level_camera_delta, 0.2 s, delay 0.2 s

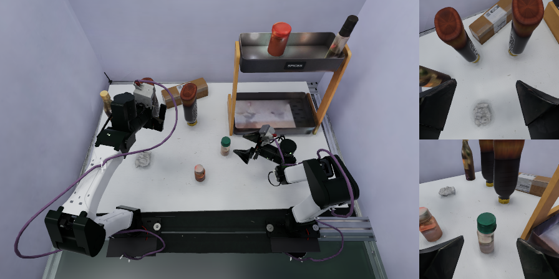R 130 828 472, -86 0 51, 51 3 86, 80. L -214 686 524, 21 40 89, 95 13 -29, 95. Camera 949, 0 86 51, 100 0 0

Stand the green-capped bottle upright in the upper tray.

R495506497502497498501 L500500500
